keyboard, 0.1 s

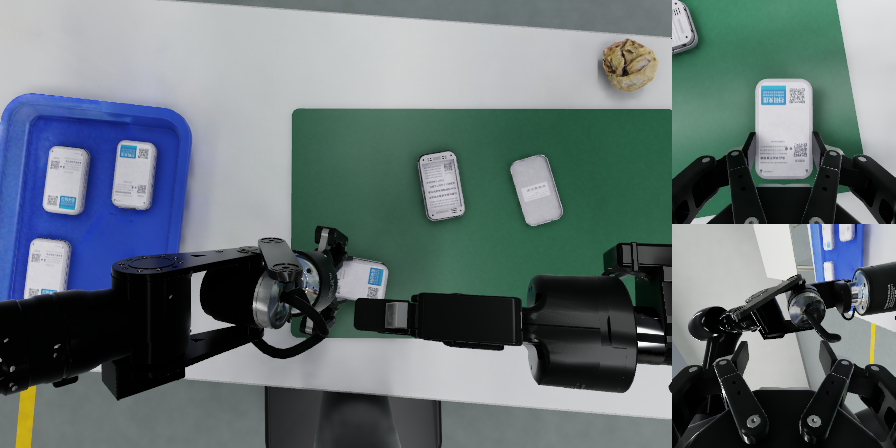R 24 342 -68, -96 28 1, 26 93 -26, 75. L 3 651 -73, 34 94 -7, -16 -2 -99, 59. Camera 695, -1 100 1, 100 1 0

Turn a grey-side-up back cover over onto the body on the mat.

L> x7
